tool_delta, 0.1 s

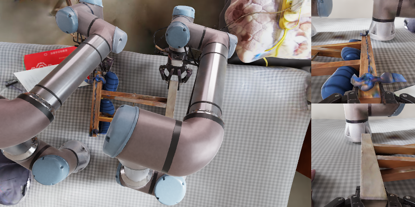R 22 924 59, -10 58 -81, -99 2 14, 36. L -302 910 106, -10 58 -81, -99 1 13, 34. Camera 995, -6 100 -2, 100 6 0

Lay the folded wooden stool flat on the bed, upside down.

R494499502500502500477 L493500502500502500479
